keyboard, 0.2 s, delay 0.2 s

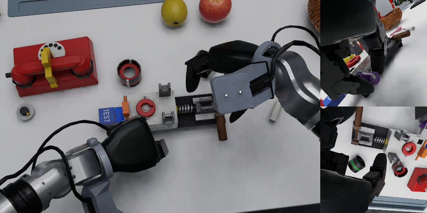R 87 637 238, -23 86 -46, -74 15 65, 77, tips -1 36 130, -3 125 125, -41 42 60. L -42 729 174, -3 93 36, -99 1 -12, 18, tips 7 -71 118, 3 -103 124, -40 -49 61. Camera 776, 0 94 34, 100 0 0

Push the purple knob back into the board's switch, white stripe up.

R> z6 L> w3 x17
